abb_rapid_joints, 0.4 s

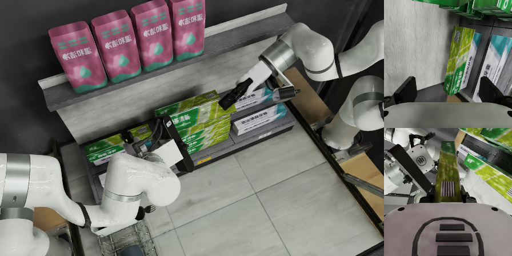R joints -34 -33 13 32 88 34 151, 111 -85 343, -16 88 -45, 43 -35 -83, 34. L joints -11 -14 0 43 48 82 -40, 128 197 266, 76 9 -64, -62 -16 -77, 88. Camera -322 210 1070, 47 -21 -86, -40 -92 1
T_ROB_R: MoveAbsJ [-33.7,-33.3,12.6,31.6,87.7,33.9,151.2], vmax, fine, tool0;
T_ROB_R: g_MoveTo 33.9;
T_ROB_L: MoveAbsJ [-11.4,-14.5,-0.1,43.5,48.1,82.1,-39.9], vmax, fine, tool0;
T_ROB_L: g_MoveTo 88.1;

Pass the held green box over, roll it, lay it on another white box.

T_ROB_R: MoveAbsJ [-33.6,-33.4,14.4,38.5,82.5,36.2,171.3], vmax, fine, tool0;
T_ROB_R: g_MoveTo 23.4;
T_ROB_L: MoveAbsJ [-15.4,-0.3,-8.8,60.2,57.5,98.5,-50.3], vmax, fine, tool0;
T_ROB_L: g_MoveTo 88.8;
